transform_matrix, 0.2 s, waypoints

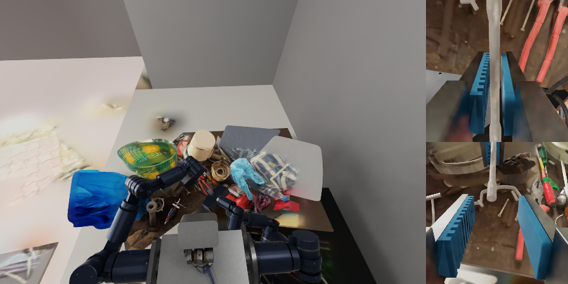R 384 3 192, 58 58 -57, 70 -71 0, 29. L 447 71 167, 1 0 -100, 70 -72 1, 8. Camera -41 -35 1249, 62 -3 -79, -5 -100 0
right matrix: 0.409 0.703 0.582 0.384 0.402 -0.712 0.576 0.003 0.819 -0.001 -0.573 0.192; gripper: 0.029
left matrix: 0.719 0.695 0.009 0.447 0.695 -0.719 -0.004 0.071 0.004 0.009 -1.000 0.167; gripper: 0.008

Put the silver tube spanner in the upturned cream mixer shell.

right matrix: 0.404 0.702 0.587 0.385 0.397 -0.712 0.579 0.005 0.824 0.000 -0.567 0.192; gripper: 0.028
left matrix: 0.704 0.710 0.009 0.448 0.710 -0.704 -0.005 0.070 0.003 0.010 -1.000 0.167; gripper: 0.000
